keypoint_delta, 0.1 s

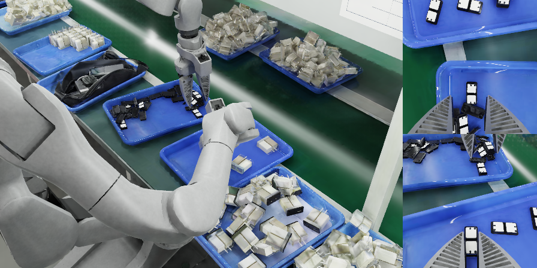R 11 885 1013, -21 76 62, 95 0 32, 18. L -22 847 1200, 7 100 4, -88 8 -46, 49. Camera 910, -1 64 77, 100 1 0

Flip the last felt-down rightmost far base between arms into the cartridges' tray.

R500500500504500501496500499 L500501500496500498504499502
